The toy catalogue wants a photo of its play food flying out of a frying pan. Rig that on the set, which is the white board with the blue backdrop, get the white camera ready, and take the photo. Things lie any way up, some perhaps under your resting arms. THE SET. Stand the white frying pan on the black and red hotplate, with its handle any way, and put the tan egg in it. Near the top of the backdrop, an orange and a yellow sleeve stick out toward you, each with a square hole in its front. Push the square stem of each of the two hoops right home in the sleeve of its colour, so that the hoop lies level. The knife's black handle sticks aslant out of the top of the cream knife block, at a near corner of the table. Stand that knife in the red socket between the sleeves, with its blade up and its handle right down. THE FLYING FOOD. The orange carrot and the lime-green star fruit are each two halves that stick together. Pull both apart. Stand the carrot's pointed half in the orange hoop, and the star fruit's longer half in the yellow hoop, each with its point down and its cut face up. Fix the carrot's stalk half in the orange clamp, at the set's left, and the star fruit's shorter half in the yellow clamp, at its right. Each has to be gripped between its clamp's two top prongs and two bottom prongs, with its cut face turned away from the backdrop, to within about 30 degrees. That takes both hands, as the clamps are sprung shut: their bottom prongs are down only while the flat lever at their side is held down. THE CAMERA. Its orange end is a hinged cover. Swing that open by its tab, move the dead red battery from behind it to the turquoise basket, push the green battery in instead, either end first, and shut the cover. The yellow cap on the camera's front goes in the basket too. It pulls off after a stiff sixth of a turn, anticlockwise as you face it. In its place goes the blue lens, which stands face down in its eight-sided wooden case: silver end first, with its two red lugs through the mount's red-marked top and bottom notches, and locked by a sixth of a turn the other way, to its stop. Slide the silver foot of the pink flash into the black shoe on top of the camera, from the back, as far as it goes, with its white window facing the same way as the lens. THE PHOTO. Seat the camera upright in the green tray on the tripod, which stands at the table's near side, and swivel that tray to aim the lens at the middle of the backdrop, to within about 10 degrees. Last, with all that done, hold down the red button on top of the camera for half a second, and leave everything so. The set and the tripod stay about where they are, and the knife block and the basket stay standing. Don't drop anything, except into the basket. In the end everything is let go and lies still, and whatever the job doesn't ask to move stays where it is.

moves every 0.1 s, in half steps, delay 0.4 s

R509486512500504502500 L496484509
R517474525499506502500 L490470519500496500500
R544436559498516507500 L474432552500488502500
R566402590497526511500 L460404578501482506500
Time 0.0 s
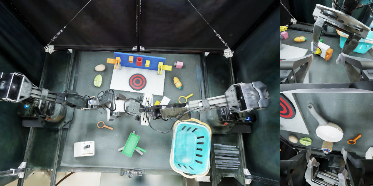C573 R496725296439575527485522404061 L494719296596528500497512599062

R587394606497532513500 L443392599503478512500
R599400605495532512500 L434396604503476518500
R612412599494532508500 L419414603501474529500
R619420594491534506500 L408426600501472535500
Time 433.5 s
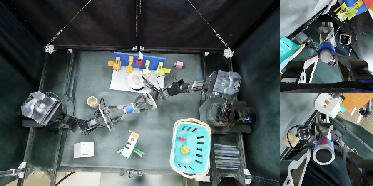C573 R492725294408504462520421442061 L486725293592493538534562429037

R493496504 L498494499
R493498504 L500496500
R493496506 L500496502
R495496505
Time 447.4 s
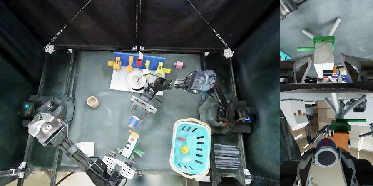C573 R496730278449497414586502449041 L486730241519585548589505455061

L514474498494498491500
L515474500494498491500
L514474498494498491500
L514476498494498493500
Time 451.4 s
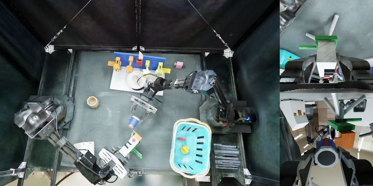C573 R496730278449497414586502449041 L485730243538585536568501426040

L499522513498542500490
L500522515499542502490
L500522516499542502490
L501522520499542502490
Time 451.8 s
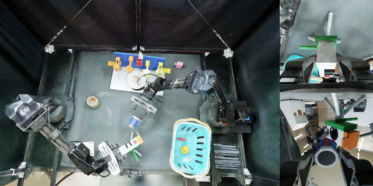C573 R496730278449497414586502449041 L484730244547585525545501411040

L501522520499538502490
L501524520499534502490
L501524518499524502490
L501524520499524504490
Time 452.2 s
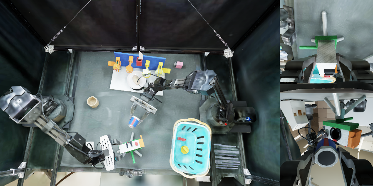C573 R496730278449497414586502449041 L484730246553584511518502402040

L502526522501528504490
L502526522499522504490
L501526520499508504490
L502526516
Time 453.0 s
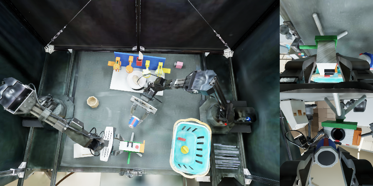C573 R496730278449497414586502449041 L484730248555583493486501401040

L502526516501494506490
L502526516501494506490
L502528514501496506490
L502528516501494506490
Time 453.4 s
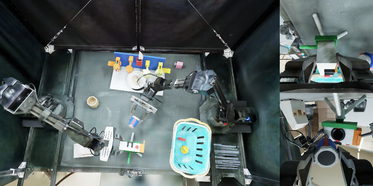C573 R496730278449497414586502449041 L484730248555583493485501401040

L502528516501494506490
L500530516501494506490
L502530514501496506490
L502530516501496506490
L500530515501496506490
L500530516501494506490
L500530516501494506490
L500530515501494506490
L500530515502496508490
L500528515502496508490
R500500492 L500528515501494506490
R499502488 L498528515502494508490
R499502473 L500528515502494508490
R499504463498500499490 L500530515502494508490
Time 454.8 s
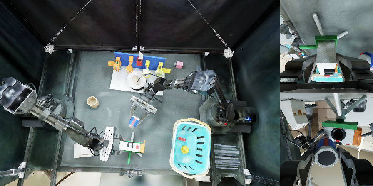C573 R496730278449497414586502449041 L484730249556583493485501401040

R499502457 L500530515502494508490
R499502457496500501490 L500530515501494506490
R497500457 L500532515502494508490
R498502459496502501490 L500534515502494508490
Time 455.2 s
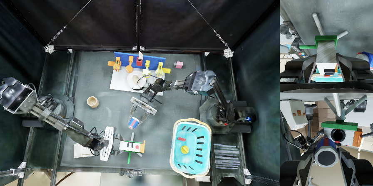C573 R496730274449497414586501449041 L484730249556583493485501401040

R499504465 L500534515502494508490
R500504467 L500536516502494508490
R500504477 L500538515502496508490
R500502485 L500538515502496508490
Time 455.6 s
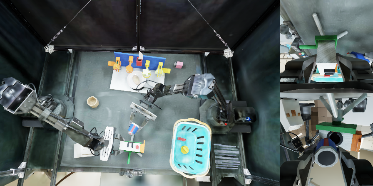C573 R495730267449495414586501448041 L484730249556583493485501401040

R500502494 L498538515502494508490
R501502496 L500536515502494508490
L498536515502494508490
R503502497 L498536515502496508490
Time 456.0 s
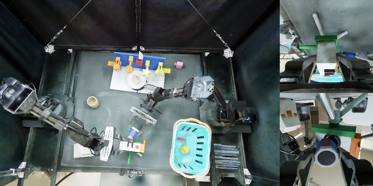C573 R495731263448494415585501448041 L484730248556583493485501401040

R503502497 L498538515502494508490
R501502498 L498536515502494508490
R501502498 L498536515502494508490
R501502498 L498534515502496508490
L498534515502494508490
R501502498 L497534513502494508490
L498532515502494508490
L498534515502494508490
L498534515502494508490
L498536515502494508490
L498536515502494508490
L498536515502494508490
L498536515502494508490
R501500498 L498536515502496508490
L498536515502496508490
L498536515502494508490
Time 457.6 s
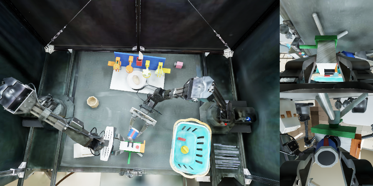C573 R495731262448494415585500448041 L484730248556582492485501401040

L498534515502494510490
L498534515502494510490
R500498500 L498536515502494510490
R504500499 L498534515502494508490
R506500499 L498536515502494508490
R507500496 L496536516502496510490
R505496497 L498534515502494510490
R507494496 L497534513502494508490
R507492496 L498534515502494508490
R507490496 L498532515502494508490
R507488496 L498534515502494508490
R507488496 L496534516502494510490
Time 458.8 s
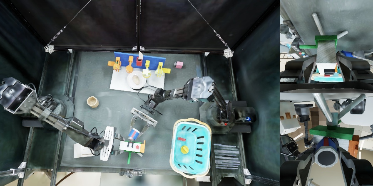C573 R496732262448495415585500448041 L484730248556582492485501401040

R507486496 L498534515502494508490
R501486498499492502490 L498534515502494508490
R497486497499482502490 L496534516502494510490
R492486500501478504490 L498536515502494510490
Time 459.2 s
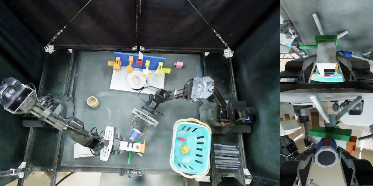C573 R498733261448495415585499448041 L484730248556582492485501401040

R490494502500478502490 L498536515502494508490
R491498504500476502490 L495538514502494510490
R490500502500476502490 L498538515502494508490
R490498502500476502490 L498538515502494508490
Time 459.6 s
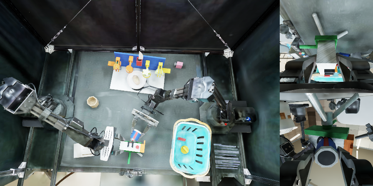C573 R498731261454494411589500454041 L484730248556582492485501401040

R489498505500478502490 L498538515502494508490
R491498504500476500490 L496538516502494510490
R491498504500478500490 L496538516502494510490
R490498502502478501490 L498538515502494510490
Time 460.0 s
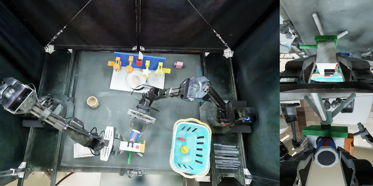C573 R497731260467494406594500467041 L484730248556582492485501401040

R490496501502476501490 L498538515502494510490
R490496501500484502490 L498538515502494510490
R496496499500492502490 L498538515502494510490
R496496499 L498538515502494510490
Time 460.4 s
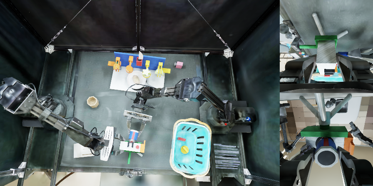C573 R495732261480494402598499480041 L484730248556582492485501401040

R496496499 L496538516502494510490
R496496499 L498538515502494510490
R496496499 L496538516502494510490
R496496499 L498538515502494510490
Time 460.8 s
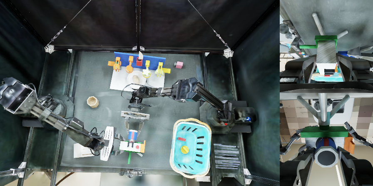C573 R495732261487495401599500487041 L484730248556582492485501401040

R496496499 L498536515502494508490
R496496499 L498536515502494510490
R496496499 L496538516502494510490
R500500500 L496538516502494510490
L498536515502494510490
L498536515502494510490
L496538516502494510490
L496536516502494510490
L498534515502494510490
L498534515502494510490
L496534517502494510490
L496534516502494510490
L498534515502494510490
L496534516502494510490
L496534516502494510490
L496534516502494510490
L498532515502494508490
L496532516502494510490
R500500506 L496532516502494510490
R501500512 L496532516502494510490
R502498514 L498534515502494508490
R503502518 L497534513502494508490
R502500522 L496534516502494510490
R500500523 L496536516502494510490
R499500519 L496536516502494510490
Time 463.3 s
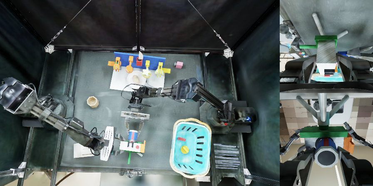C573 R495732261488495401599500488041 L484730248556582492485501401040

R498500515 L496536516502494510490
R497500511 L496536516502494510490
R497500511 L496538516502494510490
R497500511 L498538515502494510490
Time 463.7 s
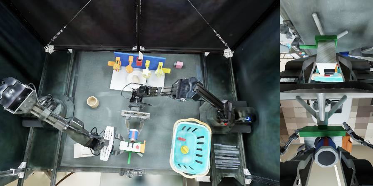C573 R496732262488495401599500488041 L484730248556582492485501401040

R499500511 L496538516502494510490
R497500511 L498536515502494508490
R497500511 L496538516502494510490
R499500511 L496538516502494510490
R499498511 L496538516502494510490
R498500509 L496538517502494510490
R499500511 L496538516502494510490
R497500511 L496538516502494510490
R499500511 L496538516502494510490
R497498511 L496538516502494510490
R497498511 L496538516502494510490
R497500511 L496538516502494510490
R498498509 L496538516502494510490
R497500511 L497536513502494508490
R498500509 L495538514502494510490
R498498509 L497536513502494508490
R500500508 L496538516502494510490
R500500508 L495540514502494510490
R498500509 L496540516504494509490
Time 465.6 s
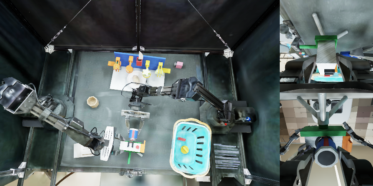C573 R495732263488495401599500488041 L484730248556582492485501401040

R500500506 L498538515502494508490
R500500508500508498490 L496540516502494510490
R501500510500516498490 L498540515502494510490
R502500510500526498490 L498540515502494510490
R503492512500534500490 L496542516502494510490
R501486512500538502490 L498540515502494510490
R502488510500540500490 L498540515502494510490
R505490511500540498490 L498540515502494510490
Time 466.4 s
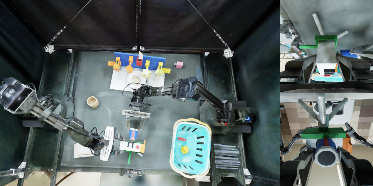C573 R496734263481495402598498481041 L484730248556582492485501401040

R505490511500540498490 L498538515502494510490
R502492501500528500490 L498540515502494510490
R502492491500518500490 L498540515502494510490
R502492485500508500490 L496538516502494510490
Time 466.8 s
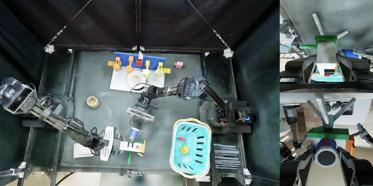C573 R496734264460495409592498460041 L484730248556582492485501401040

R504490483 L498536515502494510490
R503490489 L498538515502494510490
R504490493 L498538515502494510490
R505490497 L496538516502494510490
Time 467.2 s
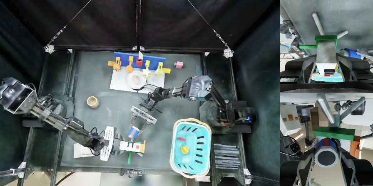C573 R496734264448495415585498448041 L484730248556582492485501401040

R507492494 L496536516502494510490
R505490495 L496538516502494510490
R505492497 L496538516502494510490
R505492497 L498536515502494510490
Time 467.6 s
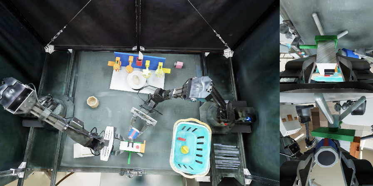C573 R496734263447495415585498447041 L484730248556582492485501401040

R505492497 L498536515502494510490
R505492497 L498536515502494510490
R505492497 L498534515502494508490
R507494496 L498534515502494510490
R505494495 L498534515502494510490
R503498497 L496536516502494510490
R502496500 L496536516502494510490
L498534515502494510490
L496536516502494510490
L495536514502494510490
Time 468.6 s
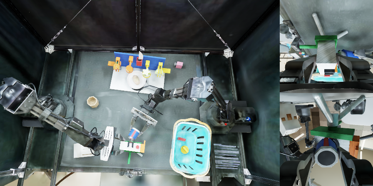C573 R496733263447495415585498447041 L484730248556582492485501401040

L496536516502494510490
L498534515502494510490
L496536516502494510490
L496536516502494510490
L497534513502494508490
L496536516502494510490
L497534513502494510490
L496536516502494510490
R500500498 L496536516502494510490
R500500498498498500490 L496536516502494510490
L497536513502494508490
L496536516502494510490
L495536514502494510490
L498536515502494508490
R501504498 L495538514502494510490
R503504497 L495538514502494510490
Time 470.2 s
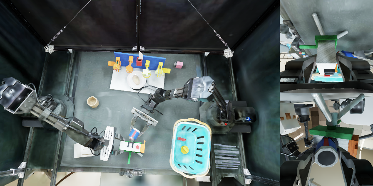C573 R497732262448494415585499448041 L484730248556582492485501401040

R505504497 L497538513502494510490
R508504498 L498536515502494508490
R510504498 L495538514502494510490
R508502498 L498538515502494510490
R510502498 L498536515502494508490
R508498498 L496540516502494510490
R508498498 L496540516502494510490
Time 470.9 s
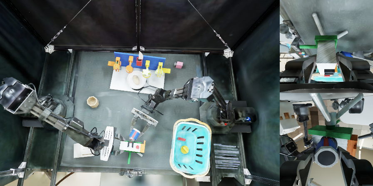C573 R497732262448494415586499448041 L484730248556582492485501401040

R510496498 L495538514502494510490
R503496497500492502490 L495540514502494510490
R500494498500484502490 L495538514502494510490
R494496501500480500490 L498538515502494510490
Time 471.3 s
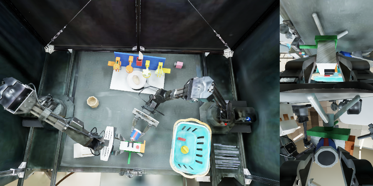C573 R499733261448494415586498448041 L484730248556582492485501401040

R491504504500480498490 L496540516502494510490
R491506504500478498490 L496540516502494510490
R491508504500478500490 L496540516502494510490
R491508504500478500490 L497542513502494510490
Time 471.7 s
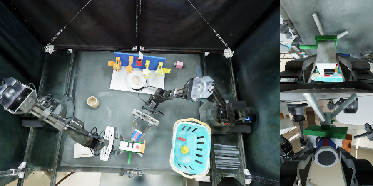C573 R499732261455494411589499455041 L484730248556582492485501401040

R491508504500478500490 L498542515502494510490
R491506504502478500490 L498542515502494510490
R491506504502480500490 L496542516502494510490
R490506502500478500490 L496544516502494510490
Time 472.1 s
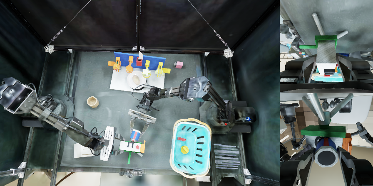C573 R498732261468494405595499468041 L484730248556582492485501401040

R488506501500478500490 L497542513502494510490
R492506500500486498490 L496542516502494510490
R496504499 L496540516502494510490
R496504499 L496540516502494510490
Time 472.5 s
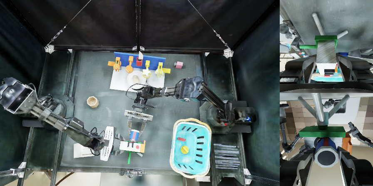C573 R496732261481494402598499481041 L484730248556582492485501401040

R496504499 L498538515502494510490
R496504499 L495536514502494510490
R496504499 L496536516502494510490
R496504499 L495536514502494510490
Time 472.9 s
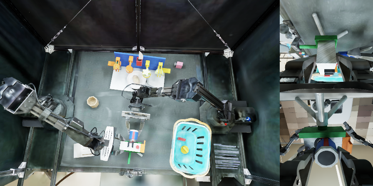C573 R496732261487494401599499487041 L485730248556582492485501401040

L496534516502494510490
R498504499 L496534516502494510490
L495534514502494510490
R500500500 L496534516502494510490
R500500500 L496532516502494510490
L495534514502494510490
L496534516502494510490
L496534516502494510490
L496536516502494510490
L497534513502494508490
L496536516502494510490
L497534513502494508490
L498536515502494510490
L498538515502494510490
L496540516502494510490
L496540516502494510490
L496542516502494510490
L498540515502494508490
R501498506 L498542515502494510490
R503502512 L496542516502494510490
R502500514 L496540516502494510490
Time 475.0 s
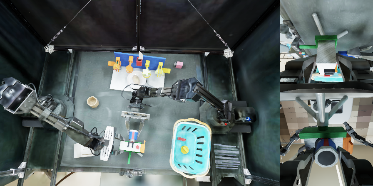C573 R495732261487494401599498487041 L485730248556582492485501401040

R502500516 L495540514502494510490
R502500522 L496540516502494510490
R500500525 L495538514502494510490
R499500521 L495538514502494510490
R498502517 L496538516502494510490
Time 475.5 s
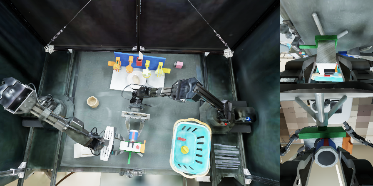C573 R496732261488494401599498488041 L485730248557582492485501401040

R497502513 L496538516502494510490
R497500513 L496538516502494510490
R497500513 L496536516502494510490
R499500511 L496538516502494510490
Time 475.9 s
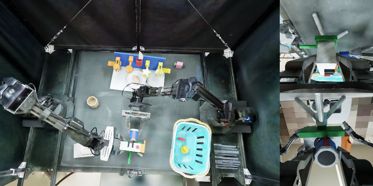C573 R496732262488494401599498488041 L485730248557582492485501401040

R497502513 L496536516502494510490
R497500513 L496536516502494510490
R497500513 L496536516502494510490
R497500513 L496538516502494510490
R499500511 L496538516502494510490
R497500513 L496536516502494510490
R497500513 L495536514502494510490
R497500513 L496536516502494510490
R497500513 L496536516502494510490
R497500513 L496536516502494510490
R497500513 L496536516502494510490
R497500513 L496536516502494510490
R497500511 L496536516502494510490
R498500509 L496536516502494510490
R498500509 L496538516502494510490
R498500509 L496538516502494510490
R498502509 L496538516502494510490
R498500509 L496538516502494510490
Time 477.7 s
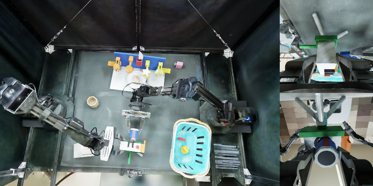C573 R496732263488494401599498488041 L485730248557582492485501401040

R498500507 L496538516502494510490
R497500505 L496538516502494510490
L496538516504494509490
R500500500500506502490 L496538516502494510490
R499500502500512502490 L496540516502494510490
R500496502500524500490 L496540516502494510490
R503488503500532500490 L496542516502494510490
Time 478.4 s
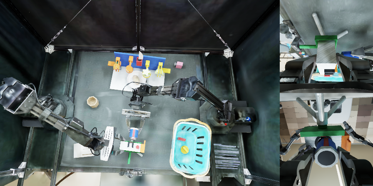C573 R496732263487494401599498487041 L485730248557582492485501401040

R503480503500538502490 L496542516502494510490
R503480505501538504490 L496540516502494510490
R503484505502538501490 L498540515502494510490
R503484505500538502490 L495542514502494510490
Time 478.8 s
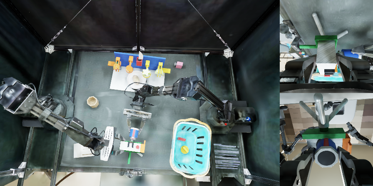C573 R496734264476494403597497476041 L485730248557582492485501401040

R501486496500528502490 L495542514502494510490
R500488485500516500490 L496542516502494510490
R503490479 L495542514502494510490
R504490476 L496542516502494510490
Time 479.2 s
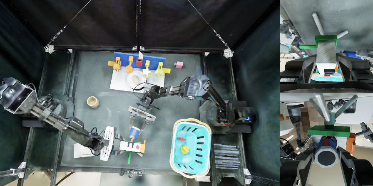C573 R497732265454494411589498455041 L485730248557582492485501401040

R506492482 L496542516502494510490
R505492486 L496540516502494510490
R505492488 L496542516502494510490
R505492488 L495542514502494510490
